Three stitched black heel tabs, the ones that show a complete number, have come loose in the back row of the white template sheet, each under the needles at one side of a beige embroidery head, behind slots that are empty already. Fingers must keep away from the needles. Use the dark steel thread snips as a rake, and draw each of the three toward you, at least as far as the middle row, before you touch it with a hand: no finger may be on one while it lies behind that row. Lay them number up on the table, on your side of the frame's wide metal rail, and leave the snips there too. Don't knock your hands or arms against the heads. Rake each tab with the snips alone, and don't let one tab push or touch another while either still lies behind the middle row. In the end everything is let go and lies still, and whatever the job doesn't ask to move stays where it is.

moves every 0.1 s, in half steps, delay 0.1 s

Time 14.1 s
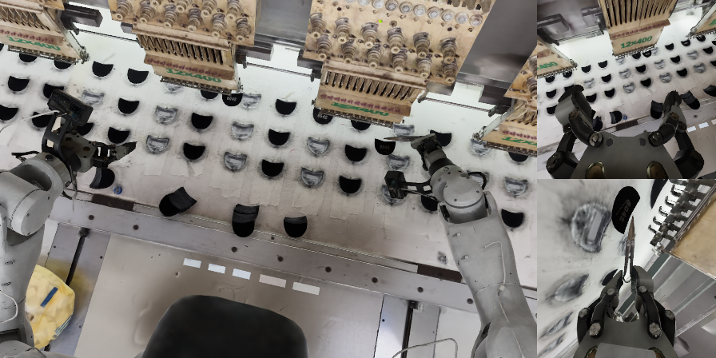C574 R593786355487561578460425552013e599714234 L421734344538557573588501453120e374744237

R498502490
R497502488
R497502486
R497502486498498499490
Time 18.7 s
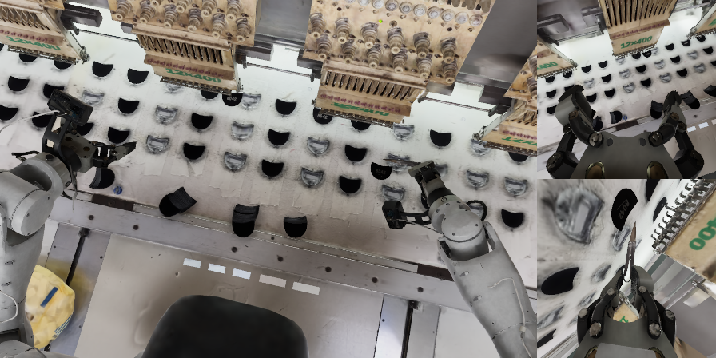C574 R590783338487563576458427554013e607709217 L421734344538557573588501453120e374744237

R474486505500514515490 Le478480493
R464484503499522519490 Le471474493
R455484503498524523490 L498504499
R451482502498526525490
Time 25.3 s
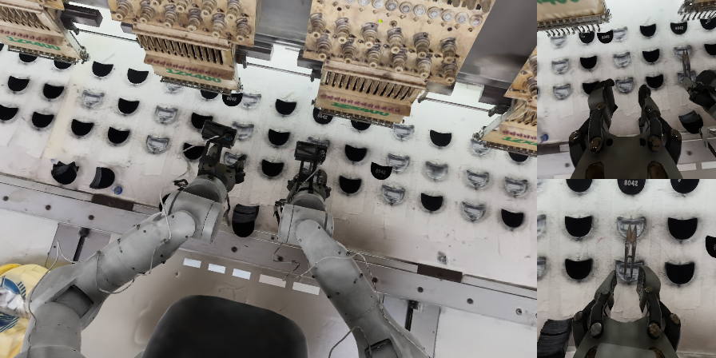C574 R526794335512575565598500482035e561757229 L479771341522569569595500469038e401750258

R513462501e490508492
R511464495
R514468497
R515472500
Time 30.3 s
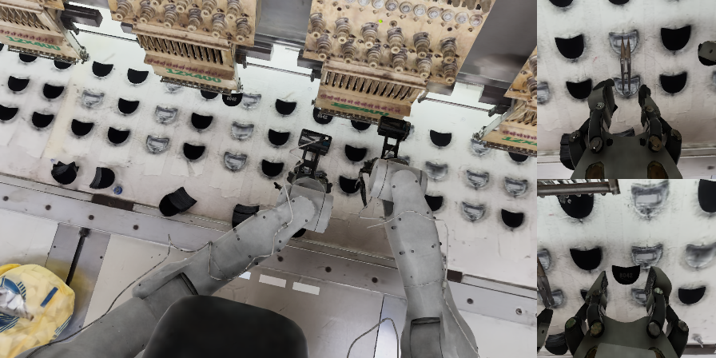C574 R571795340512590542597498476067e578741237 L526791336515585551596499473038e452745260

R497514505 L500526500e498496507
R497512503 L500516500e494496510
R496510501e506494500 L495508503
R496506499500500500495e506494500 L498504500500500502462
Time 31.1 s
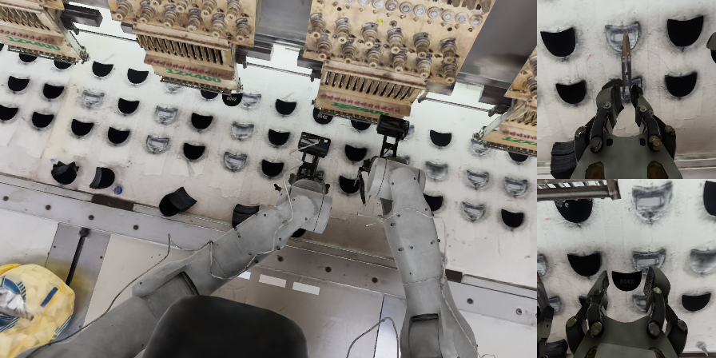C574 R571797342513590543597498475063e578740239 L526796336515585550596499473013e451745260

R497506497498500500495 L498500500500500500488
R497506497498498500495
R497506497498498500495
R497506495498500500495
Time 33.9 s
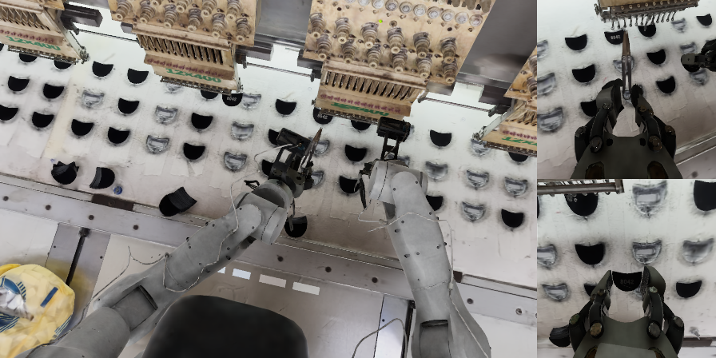C574 R570792338512590542597498476050e583738237 L522782340545563564587487452013e430755254

R504498501 L490492509509506494490
L495496505505502497490
L497498503
hold
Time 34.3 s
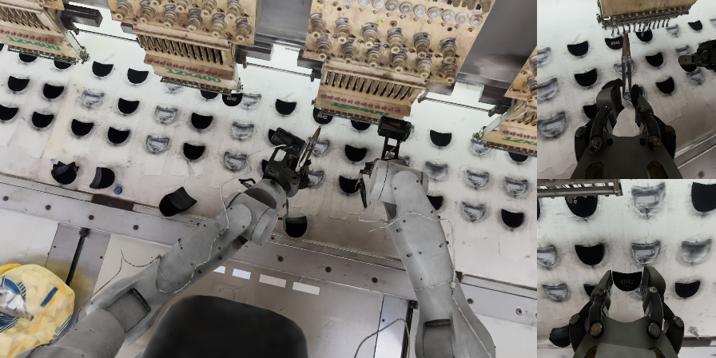C574 R570791338512590542597498476050e584736237 L521781341549558565585486449013e427756253

hold
hold
hold
hold
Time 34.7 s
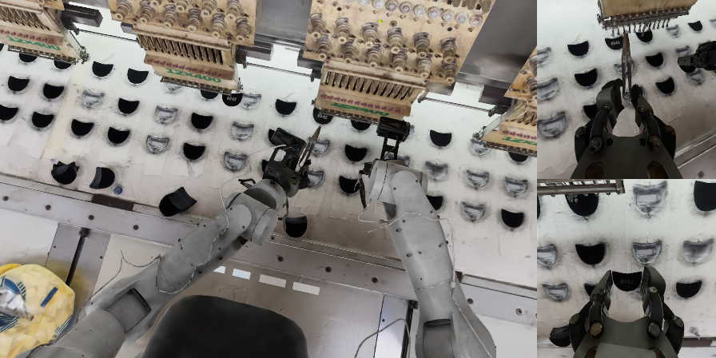C574 R570792338512590542597498476050e584736237 L521780341549558565585486449013e427756254

hold
Le483490521
Le466480544
Le461470556
Le462464559
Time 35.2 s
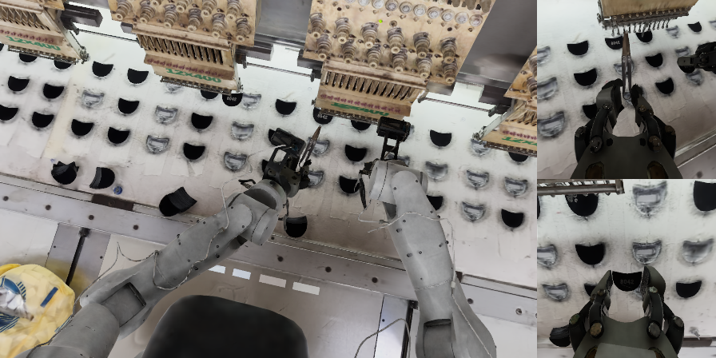C574 R570792338512590542597498476050e584736237 L521780341549558565585485450013e424754258

L496502501e461458564
L492506502e460450568
L488508503e462442568
L485510506e466436569
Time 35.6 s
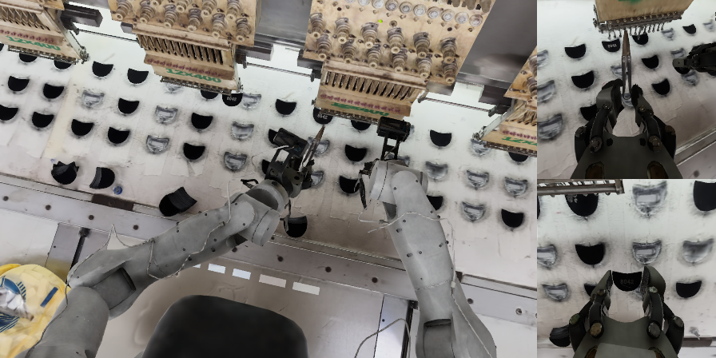C574 R570792338512590542597498476050e584736237 L523779341550557565584484448013e419748267

L483510506e470430568
L481510507e476424566
L479512507e480418565
L479510507e484408568
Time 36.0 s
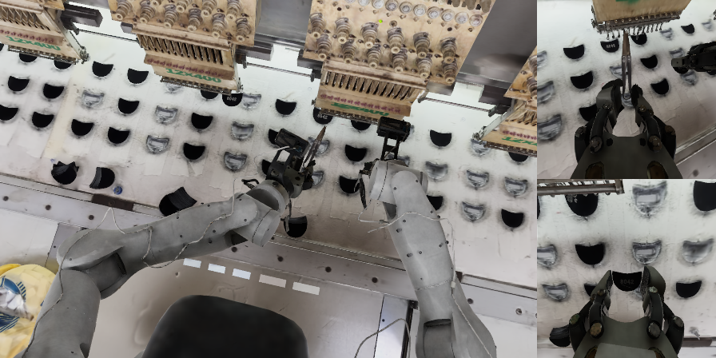C574 R570792338512590542597498476050e584736237 L523779340551557565584484448013e416739276

L482508509e491400568
L474512513499494504490e497390569
L469514516500492506490e503380567
L462516520500492506490e509370566
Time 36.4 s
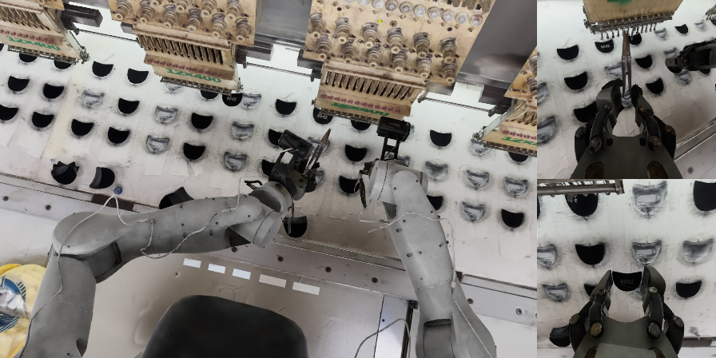C574 R570792338512590542597498476050e584736237 L526778339554556563582483446013e416731283

L455516526500490508490e515362564
L448518530501488510490e512380553
L443518535501486510490e509398543
L440516538501484510490e505416534
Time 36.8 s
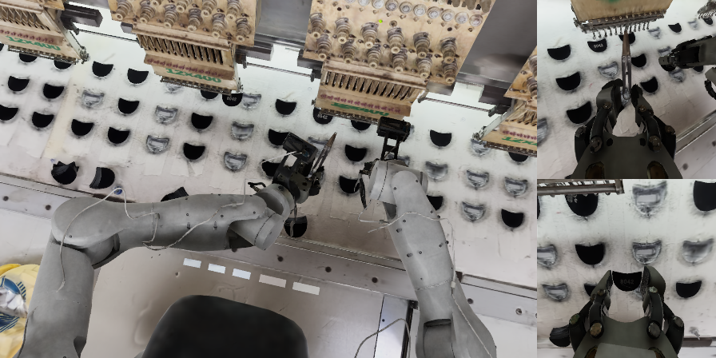C574 R570792338512590542597498476050e584736237 L529778336556556561580481444013e417722287

L436516541503484512490
L438514541503484512490
L443516535501484510490e495462514
L446516532500484508490e495464512
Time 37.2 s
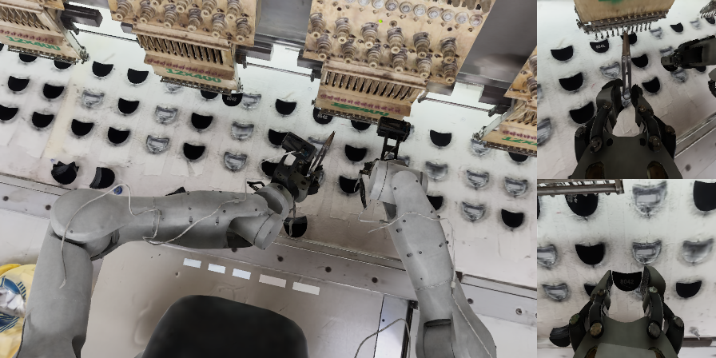C574 R570792338512590542597498476050e584736237 L528778337555556562581482444013e418717290

L447514534500486508490
L445518535500486508490
L443518535501484510490
L460514523498488507490
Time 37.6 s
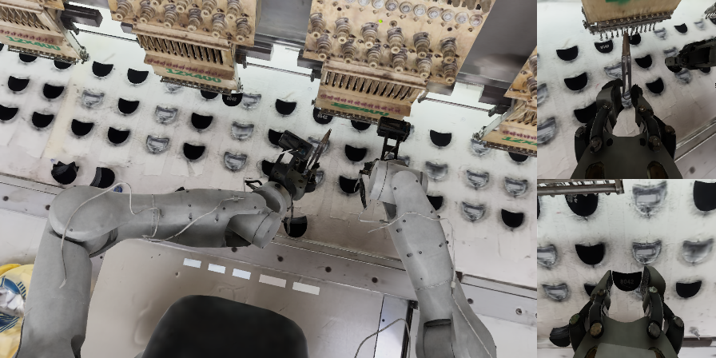C574 R570792338512590542597498476050e584736237 L526778339554556563582483445013e418714291

L478510510495492503490
L485508506496494501490
L490506502
L494506501
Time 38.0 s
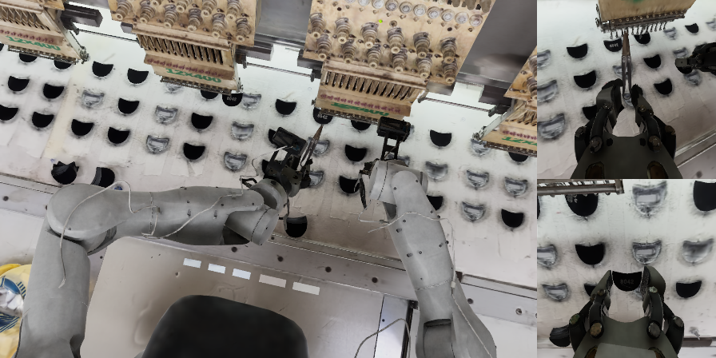C574 R570792338512590542597498476050e584736237 L522780341549557565585485449013e418713291

L496504499
hold
hold
hold
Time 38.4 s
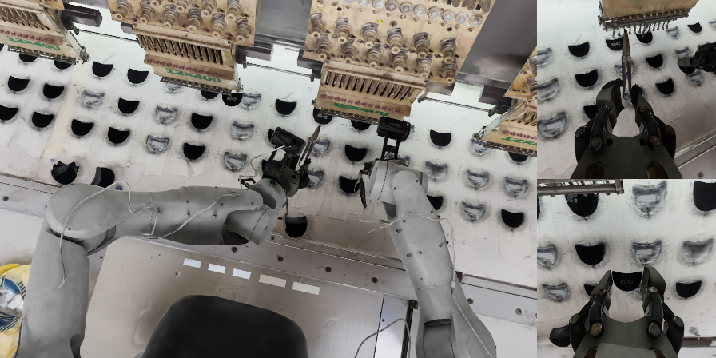C574 R570792338512590542597498476050e584736237 L521780342549558565585485450013e418713291

hold
R504500493 L500500500500498498490
R508498483 L499500502497496495490
R517496463 L493498506492490486490
R524494448 L490496511491486480490
R532494438 L488498511485482475490
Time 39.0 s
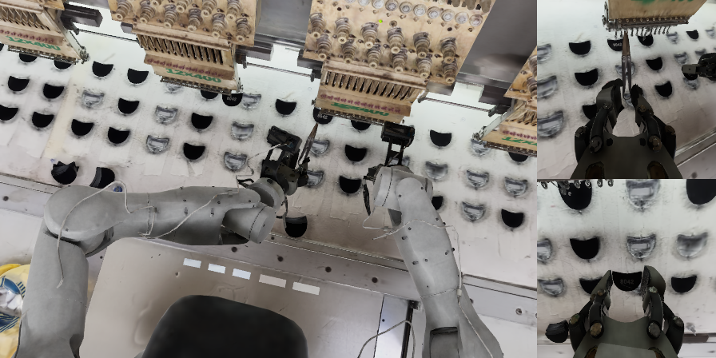C574 R573790334512590542597498476050e588736232 L520780343549557566586478454013e416715290

R532494434 L488496511484480471490
R532494434498498500500e546480437 L485496514484478469490
R532494434e544474437 L485498514484478471490e482526486
R536496433 L485498514484478471490e484522486
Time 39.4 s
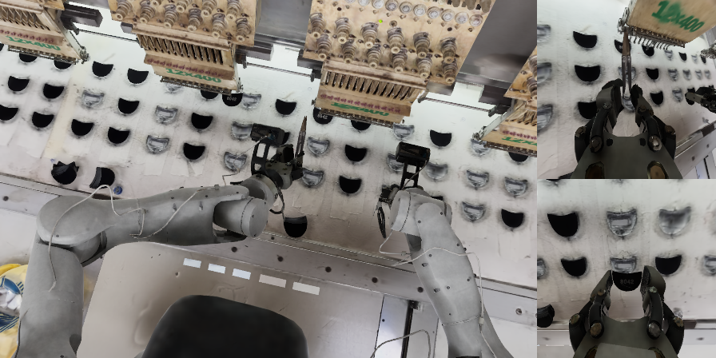C574 R579789321511590542597499477050e596733220 L517779345551554567585456471013e411722287

R534500433500498500500 L487494514486478471490
R534502433 L485496514484478471490
R534504431498496500500 L485498514484478469490
R532504432 L483496515484478471490
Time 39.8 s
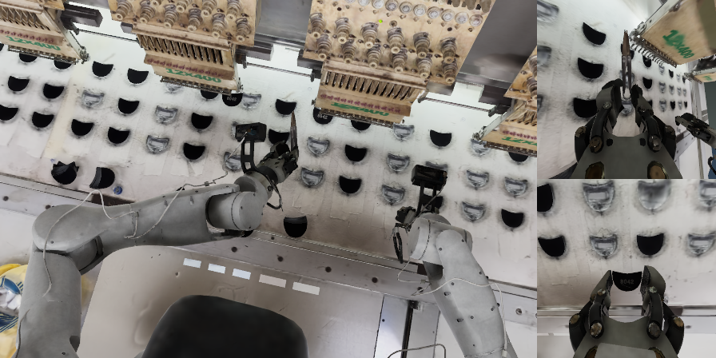C574 R586788308511590542597499478050e603728207 L515778348551550569577437489013e408727284

R534504431 L483500515484476471490
R534504431 L486496516484476471490
R536504431 L485498514484478471490
R534504431498496499500 L487496514486478471490
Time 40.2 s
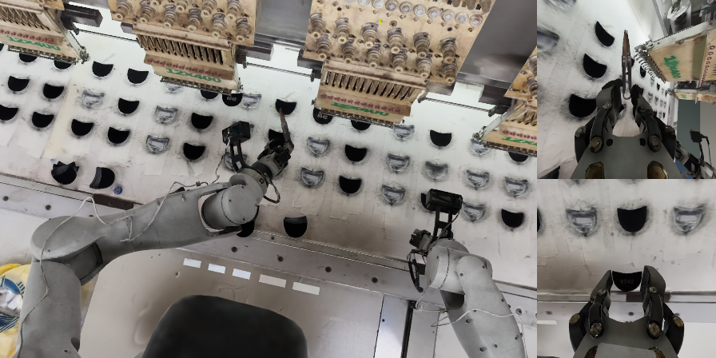C574 R593788295510590542598500478050e608717194 L511778351550548572562422509013e406733279

R535506429 L485498514484478471490
R535506429 L484500517484476471490
R535504429 L481500521485474473490
R535506427496496499500 L481504523486472479490
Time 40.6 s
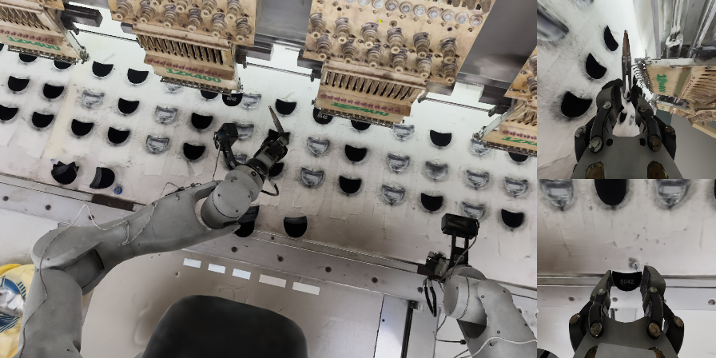C574 R600788282509590543598500480050e610700185 L508777354548545575542413526013e406738275

R535506427 L480504526487468481490
R537506426 L480504528487466483490
R535504429 L479506530487466483490
R535504429 L479506530487466483490
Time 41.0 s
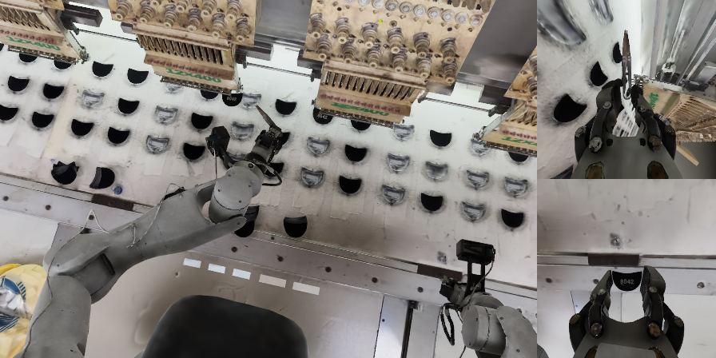C574 R607789269508590542598500482050e608681182 L504778360536547581522412541013e411742272

R534502431498498499500 L478508528487466483490
R534504431e479444497 L478506528487466483490
R534502433e481452499 L479506530487466483490
R534512431498498500500 L479506530487466483490
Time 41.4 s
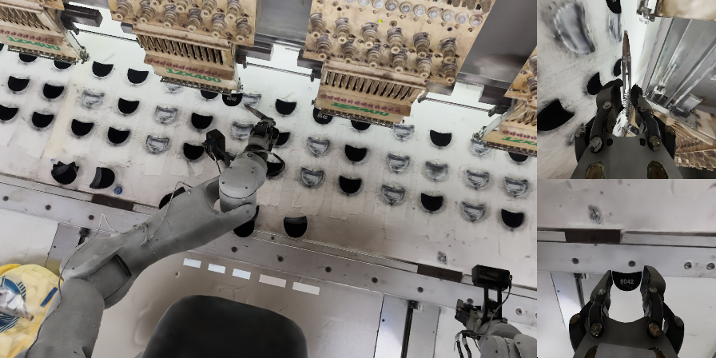C574 R614789256508590542598499483050e604670180 L499779365522551583500414552013e418745271

R531516436 L479508530486466485490
R529524445 L477504531486466485490
R524530448 L477502533487466483490
R517532461 L480504528490468484490
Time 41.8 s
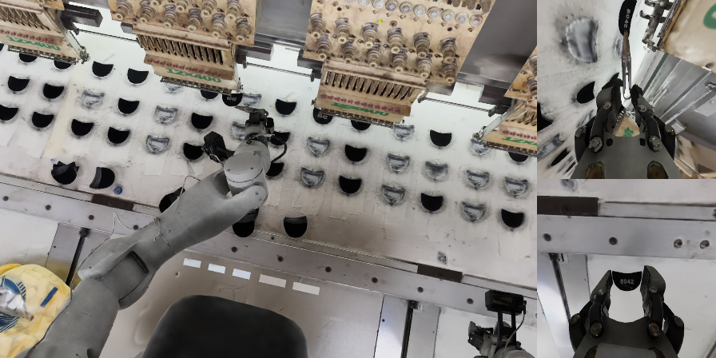C574 R620792245508590543599499483050e603666180 L494780371508557582477421557013e427744271

R509532471 L484504525490472486490
R503524487 L490502517492482492490
R499516494 L490500511495488495490
R496508499498498500514 L497500505499494496490
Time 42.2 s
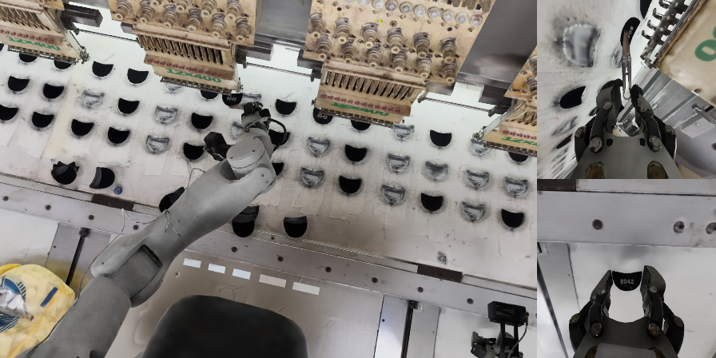C574 R623797240508590542599499483050e604668180 L491781375499561579462427557013e433742272

R498504499498498500514
R498502499498500500510
R496502499
R496502499
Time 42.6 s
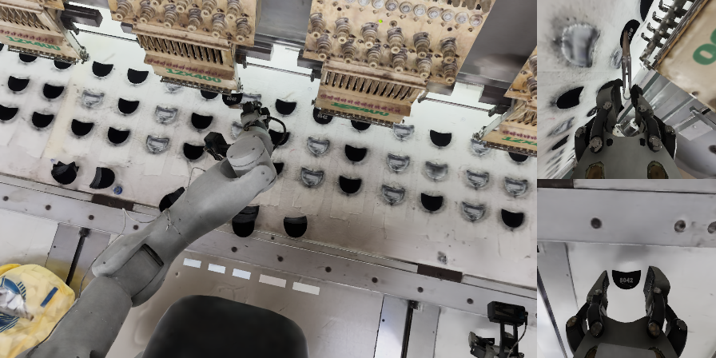C574 R623797240508591541599499483063e604669180 L491781376498562579460427556013e434741273

R496502499
hold
R498496500
R500492500
R498468509
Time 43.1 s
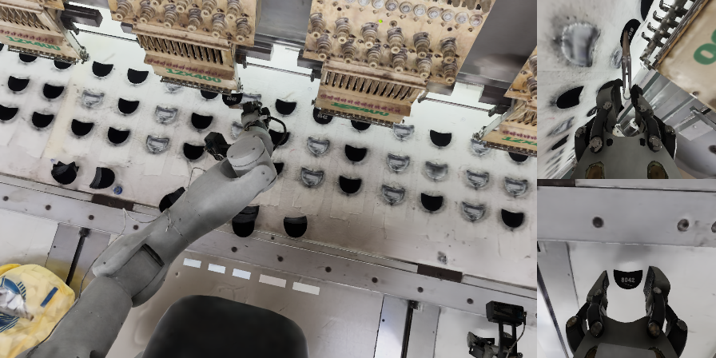C574 R622797240508591541599499483063e604668180 L491781376499562579460428556013e434741273

R495446520
R494442533
R492454533
R493464529
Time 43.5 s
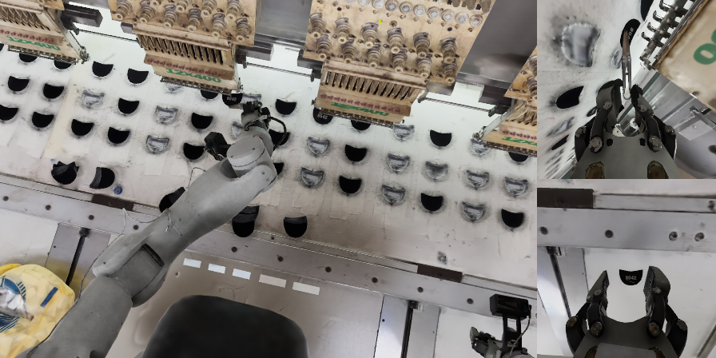C574 R621789244507591540599499483063e601663179 L491781376498562579460428556013e434741272

R494472524
R498478517
R498482515
R499484513
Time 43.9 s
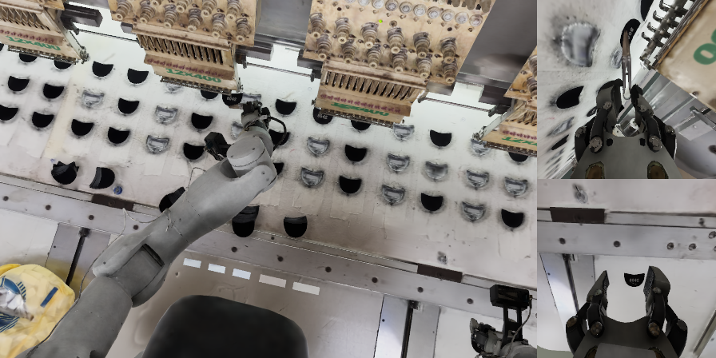C574 R619784248507591541599499483063e600661179 L491781376498562579460428556013e434741272

R497486513
R499488511
R499488511
R501488510
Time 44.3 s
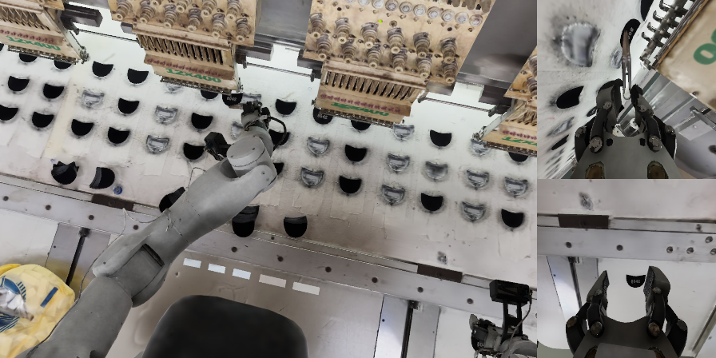C574 R618782250507591541599499484063e599661179 L491781376498562579460428556013e434741272

R501488510
R500492506
R500496502
hold
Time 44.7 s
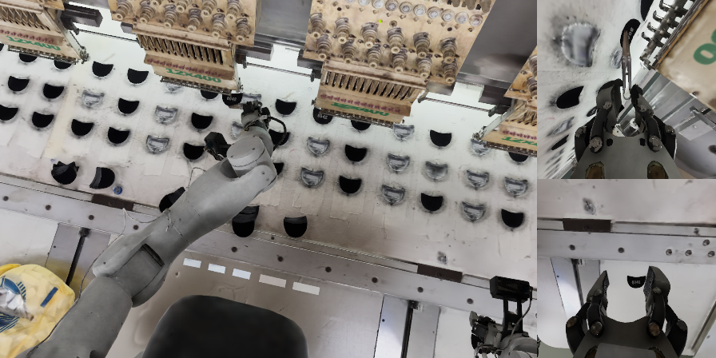C574 R618781251507591541599499484063e599660179 L491781376498562579460428556013e434741273

R502496501
R502496501
R502498501
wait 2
L503504505499500502490
L507506513
L512506532499500504490
L516506545501500506490
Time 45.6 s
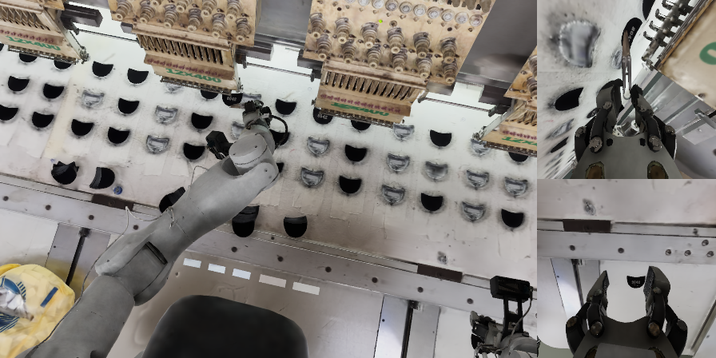C574 R618780251508591541599499483063e599660179 L492782377498562578460428557013e435740273

L514500554
L512498555
L505496542
L501496527
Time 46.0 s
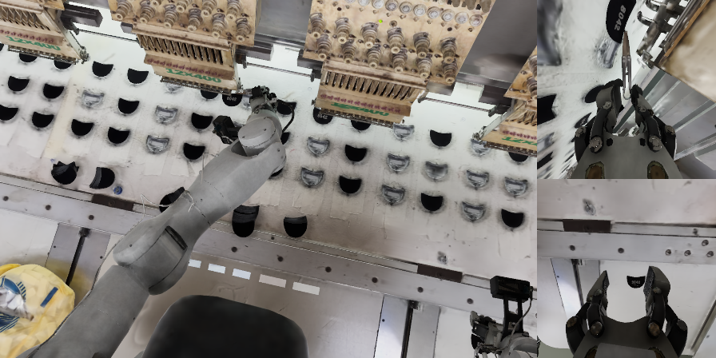C574 R618780251508591541599499483063e599660179 L496783387497562579462426556013e447729278

L493502514
L489504507
L488508503
L486510502
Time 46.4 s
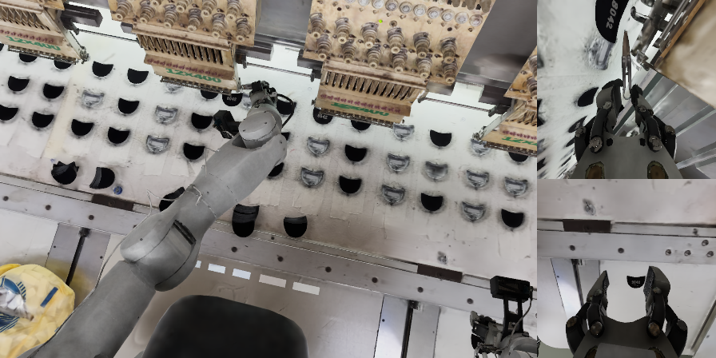C574 R618780251508591541599499483063e599660179 L495784390497562579463426556013e451724279

L491510496
L496510493
L495508489
L494506485
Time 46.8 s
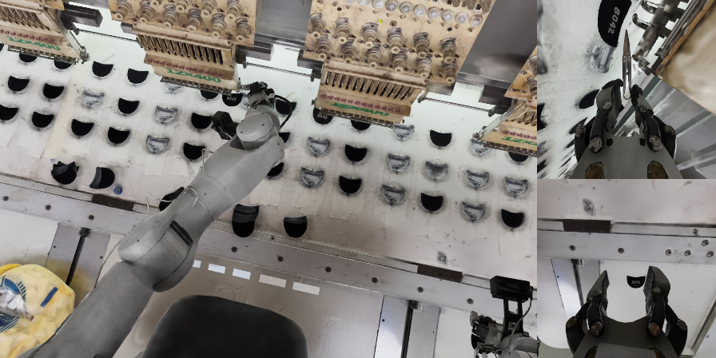C574 R618780251508591541599499483063e599660179 L494785390497561579462426556013e449726279

L493506481
L494506477
L498504484
L498504486
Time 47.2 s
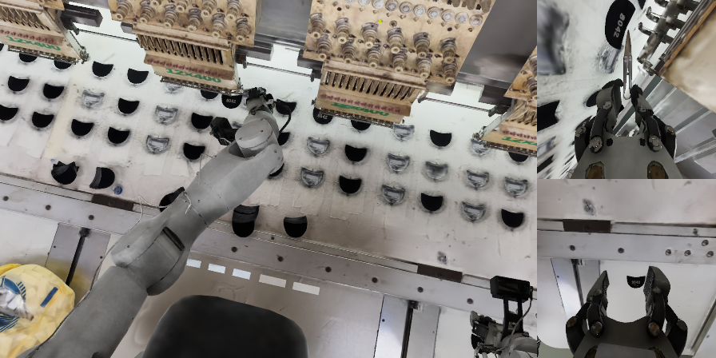C574 R618780251508591541599499483063e599660179 L493785386497561579462426556013e445731277

L496504485
L496504485e480510501
L496504491e486502503
L496502491
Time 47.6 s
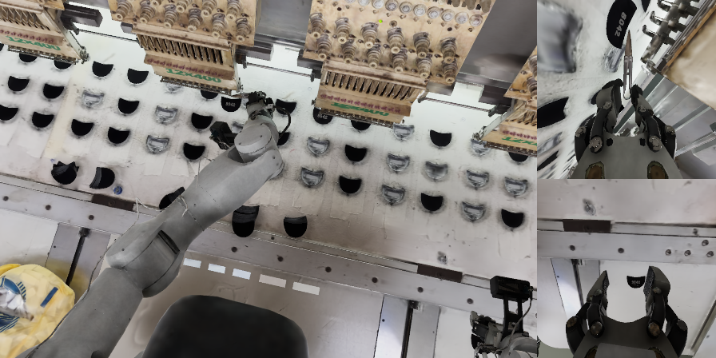C574 R618780251508591541599499483063e599660178 L493785384497561579462426556013e442734277

L495502487
L497504486498500500490
L495504489
L496504493
